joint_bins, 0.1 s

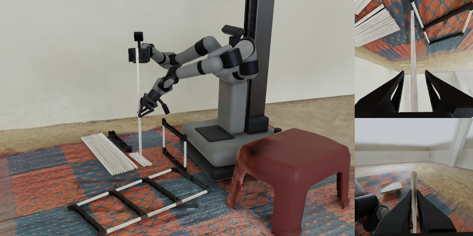R joints -46 40 -24 -117 67 25 -24, 510 50 640, 34 94 1, 94 -34 0, 11. L joints -84 44 -83 -103 -63 -20 -42, 511 63 376, 63 -10 -77, 17 99 1, 48. Camera 915 1701 966, -32 -88 -34, -94 34 0

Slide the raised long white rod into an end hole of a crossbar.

128 128 128 128 128 128 128 0 128 127 128 128 127 129 127 13
